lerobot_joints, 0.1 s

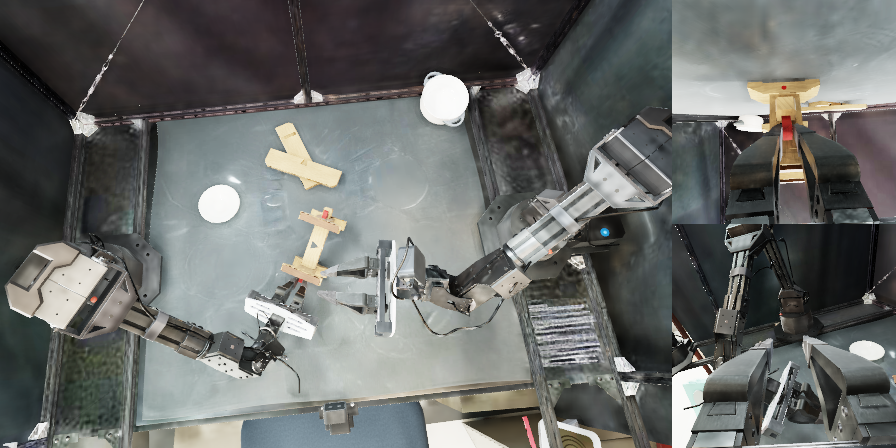R joints 31 -3 39 55 -54 -31, -108 -9 283, 17 98 3, 97 -17 -16, 26. L joints -34 27 20 62 70 48, -59 52 60, 73 -40 -56, 48 88 0, 8. Camera -222 -22 923, 31 -2 -95, -10 -99 -2
{"right_j1.pos": 31.2, "right_j2.pos": -2.8, "right_j3.pos": 39.1, "right_j4.pos": 54.8, "right_j5.pos": -53.9, "right_j6.pos": -31.3, "right_grip.pos": 41, "left_j1.pos": -33.5, "left_j2.pos": 27.3, "left_j3.pos": 20.3, "left_j4.pos": 61.7, "left_j5.pos": 69.5, "left_j6.pos": 48.3, "left_grip.pos": 13}

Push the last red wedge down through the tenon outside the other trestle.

{"right_j1.pos": 31.2, "right_j2.pos": -2.8, "right_j3.pos": 39.1, "right_j4.pos": 54.8, "right_j5.pos": -53.9, "right_j6.pos": -31.3, "right_grip.pos": 42, "left_j1.pos": -30.7, "left_j2.pos": 24.4, "left_j3.pos": 20.0, "left_j4.pos": 57.6, "left_j5.pos": 65.7, "left_j6.pos": 53.8, "left_grip.pos": 0}
